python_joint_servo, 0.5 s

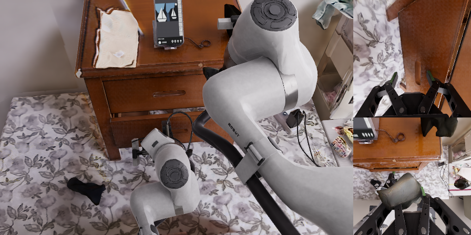R joints 3 -35 18 -123 4 112 16, 427 -131 516, 40 3 -92, 8 -100 1, 53. L joints 48 -69 -99 -143 -88 158 -81, 483 33 186, 73 6 -68, 68 6 73, 90. Camera -118 15 1123, 60 -1 -80, -2 -100 0
right.servo_j([0.045, -0.610, 0.307, -2.141, 0.076, 1.955, 0.273])
right.gripper.move(0.053)
left.servo_j([0.843, -1.197, -1.721, -2.489, -1.537, 2.765, -1.417])
left.gripper.move(0.090)

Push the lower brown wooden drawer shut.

right.gripper.move(0.013)
left.servo_j([0.895, -1.204, -1.712, -2.451, -1.600, 2.802, -1.327])
left.gripper.move(0.091)
